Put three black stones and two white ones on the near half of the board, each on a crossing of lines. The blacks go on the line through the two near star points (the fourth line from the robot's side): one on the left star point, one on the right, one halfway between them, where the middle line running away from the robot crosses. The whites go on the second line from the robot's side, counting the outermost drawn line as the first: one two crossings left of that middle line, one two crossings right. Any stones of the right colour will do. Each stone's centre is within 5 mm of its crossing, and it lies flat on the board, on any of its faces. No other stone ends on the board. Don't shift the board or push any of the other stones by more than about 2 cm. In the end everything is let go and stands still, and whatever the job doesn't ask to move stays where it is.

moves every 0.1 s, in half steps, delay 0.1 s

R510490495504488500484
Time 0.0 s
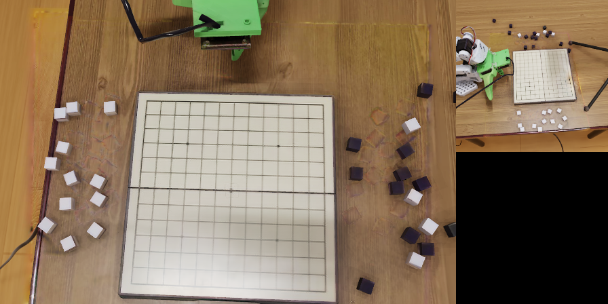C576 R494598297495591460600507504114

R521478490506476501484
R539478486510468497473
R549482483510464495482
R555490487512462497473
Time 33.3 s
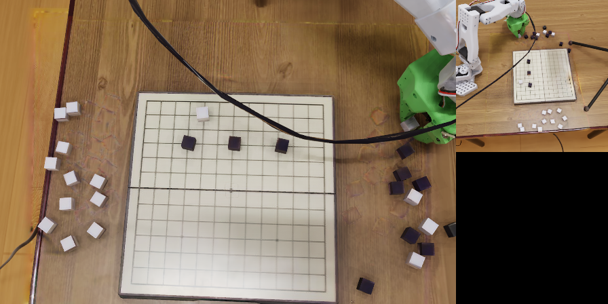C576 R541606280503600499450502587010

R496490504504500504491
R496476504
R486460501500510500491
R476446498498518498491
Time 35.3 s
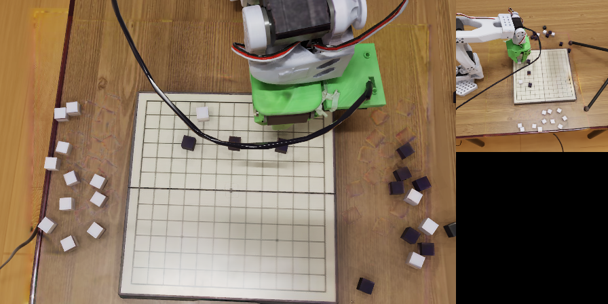C576 R507599281500600502494498600010

R490512501502512500491
R490512501502512500491
R492510501500512500491
R498504500500506500491
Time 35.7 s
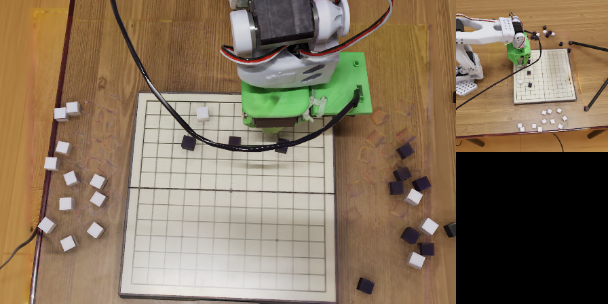C576 R506601281500600501499499600010

R502496498
R502496498
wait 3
R500504500
R496510500498502500491
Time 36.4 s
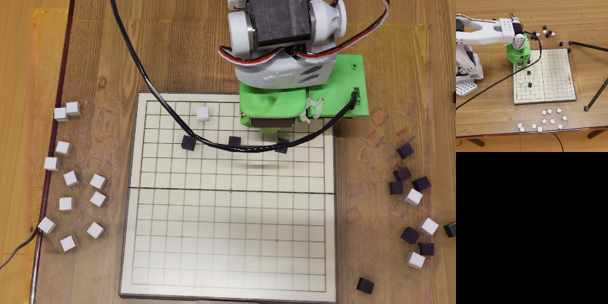C576 R505601281500600501501499600010

R496510502
R496510504
R498506502500502500514
R498504502500502500511
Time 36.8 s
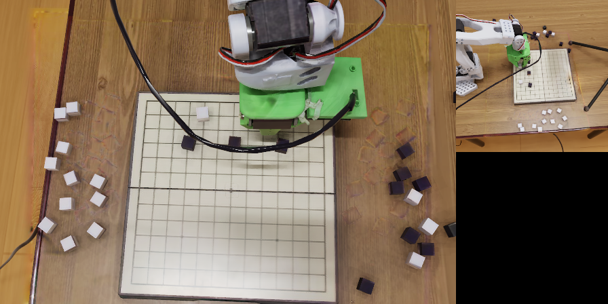C576 R505602281500600500501500600011

R498500502500502500508
R496500504
R498484502
R498472504
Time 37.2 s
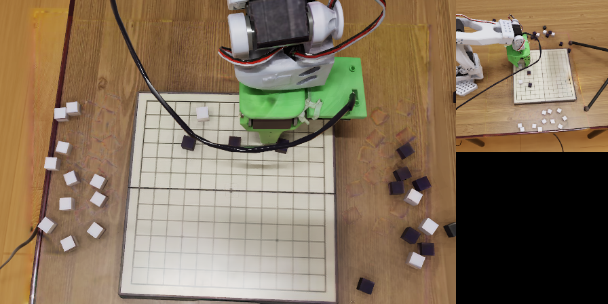C576 R505602282500600501501499600019

R507456505500502500508
R515446509498502500508
R530454515498500498505
R542462518
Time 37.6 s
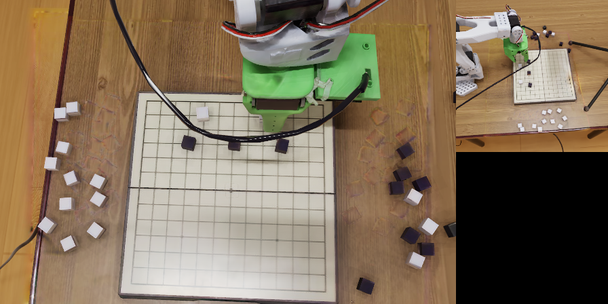C576 R508593284500600502503498600026

R546476522
R542488522
R532496521
R524498518
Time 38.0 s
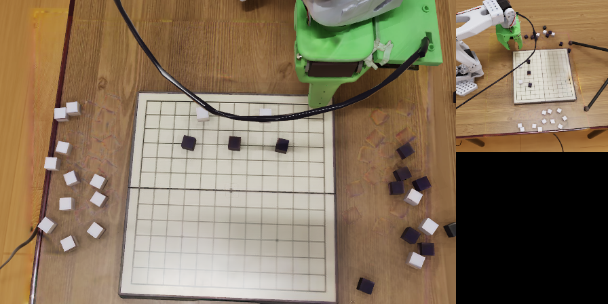C576 R516590287501600500503500600026

R522498516
R519498514502496502500
R513500513
R511500511
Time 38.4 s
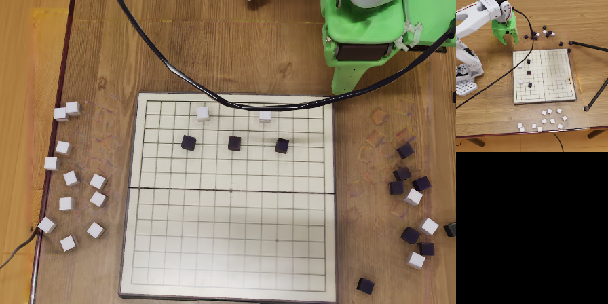C576 R520590290501600500501500600026

R511498511
R513498511
R509500507
R502500502
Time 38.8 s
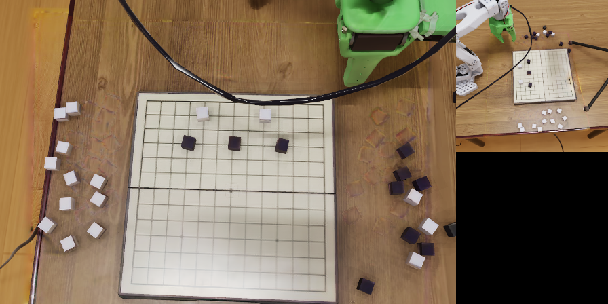C576 R522590292501600501501499600026

R498498498500502500500
hold
hold
hold
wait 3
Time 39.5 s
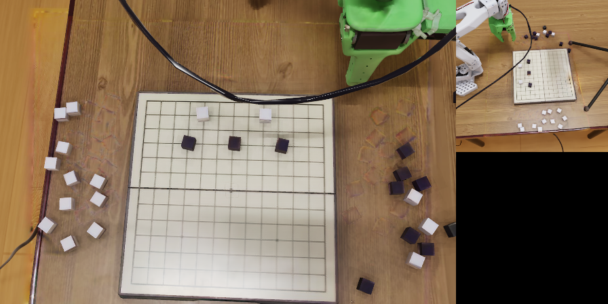C576 R522589291501600500501500600026

hold
hold
hold
hold
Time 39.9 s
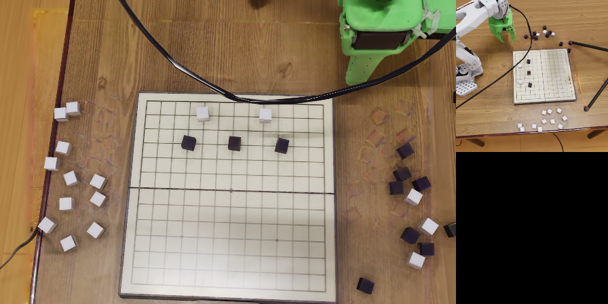C576 R522589291501600500501500600026

hold
hold
hold
hold
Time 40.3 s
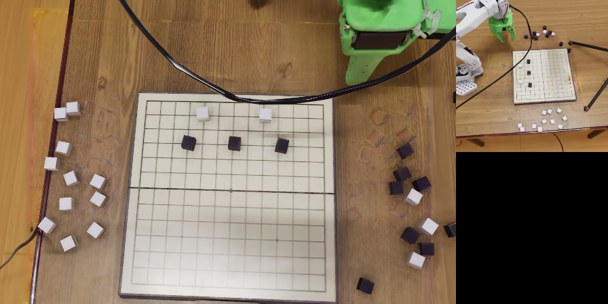C576 R522589291501600500501500600026

hold
hold
hold
hold
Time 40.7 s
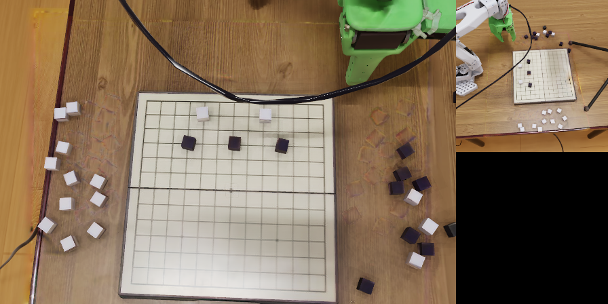C576 R522589291501600500501500600026

done
